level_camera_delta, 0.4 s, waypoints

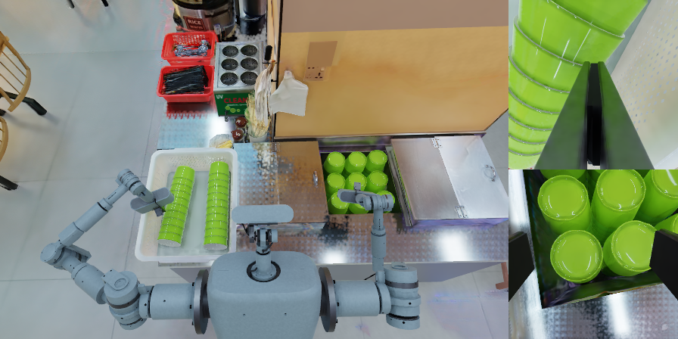R 419 1288 581, 12 85 52, 99 -4 -16, 88. L -445 1279 510, -1 99 14, -92 5 -38, 0. Camera 1427, -2 88 48, 100 2 0

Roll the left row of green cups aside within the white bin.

R493487609537518492500 L463515547484537509500
